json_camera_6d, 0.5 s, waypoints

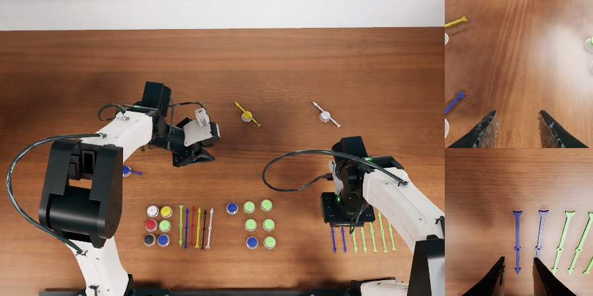R 263 166 852, 2 51 86, 100 -1 -2, 23. L -32 8 906, 73 26 64, 11 87 -49, 35. Camera 897, -1 -38 -92
{"right": {"position": [0.263, 0.166, 0.852], "rotation": [-0.002, -0.863, 0.505, 1.000, -0.012, -0.017], "gripper": 0.023}, "left": {"position": [-0.032, 0.008, 0.906], "rotation": [0.679, -0.425, -0.599, 0.114, 0.866, -0.486], "gripper": 0.035}}

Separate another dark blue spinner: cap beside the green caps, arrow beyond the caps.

{"right": {"position": [0.260, 0.150, 0.838], "rotation": [-0.005, -0.878, 0.478, 1.000, -0.012, -0.013], "gripper": 0.024}, "left": {"position": [-0.046, -0.060, 0.922], "rotation": [0.681, -0.177, -0.710, -0.174, 0.904, -0.392], "gripper": 0.034}}
